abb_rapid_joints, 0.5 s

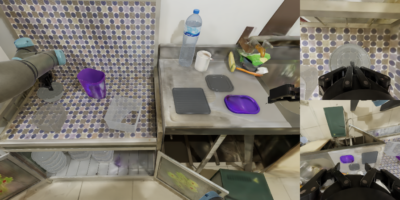R joints 46 -126 111 -96 -70 -40, 383 -362 422, 48 2 -87, -1 100 2, 88. L joints 112 -46 69 -114 -90 103, 650 710 57, 1 0 -100, 99 17 1, 0. Camera 3 -8 773, 67 9 -73, 15 -99 2
T_ROB_R: MoveAbsJ [45.5,-126.1,110.8,-96.4,-69.6,-39.9], vmax, fine, tool0;
T_ROB_R: g_MoveTo 87.6;
T_ROB_L: MoveAbsJ [112.2,-46.1,69.2,-113.6,-90.4,103.1], vmax, fine, tool0;
T_ROB_L: g_MoveTo 0.0;

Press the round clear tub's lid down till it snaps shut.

T_ROB_L: MoveAbsJ [112.2,-47.4,67.8,-110.6,-90.4,103.1], vmax, fine, tool0;
T_ROB_L: g_MoveTo 0.3;
